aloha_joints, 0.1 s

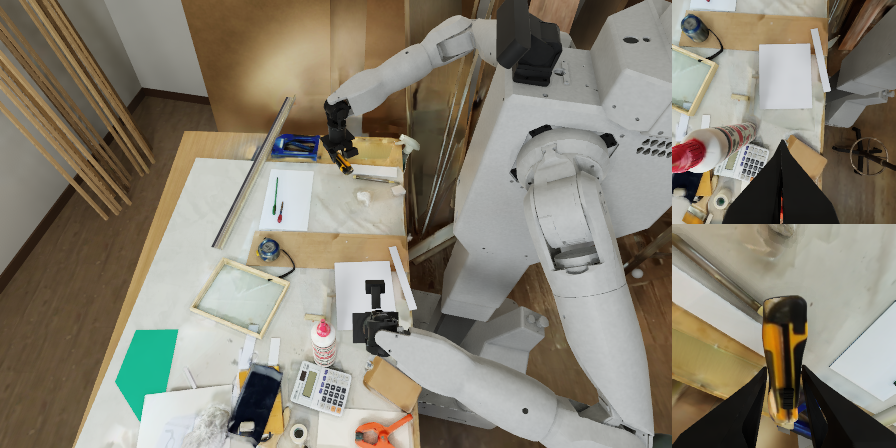R joints -47 -60 74 92 21 10 70, 520 -319 69, -6 6 -100, 74 67 -1, 41. L joints -38 45 25 -131 -11 27 82, 297 332 209, 12 -47 -88, -97 -24 -1, 0. Camera 293 750 1195, 12 -57 -82, -98 -22 0
[-0.667, 0.779, 0.441, -2.284, -0.195, 0.466, 1.437, 0.00, -0.827, -1.042, 1.295, 1.607, 0.366, 0.168, 1.226, 0.46]

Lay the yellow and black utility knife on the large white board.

[-0.667, 0.779, 0.441, -2.284, -0.195, 0.466, 1.437, 0.00, -0.842, -0.968, 1.280, 1.567, 0.333, 0.058, 1.252, 0.17]
